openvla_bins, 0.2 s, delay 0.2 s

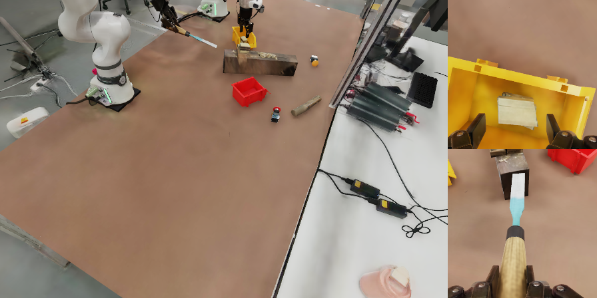R -245 -633 1290, 49 61 62, -20 77 -60, 33. L 130 -730 1559, 0 57 82, 49 71 -49, 68. Camera 870, 6 -60 -80

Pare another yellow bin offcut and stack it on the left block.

128 128 128 128 128 128 1 127 131 132 129 127 128 200
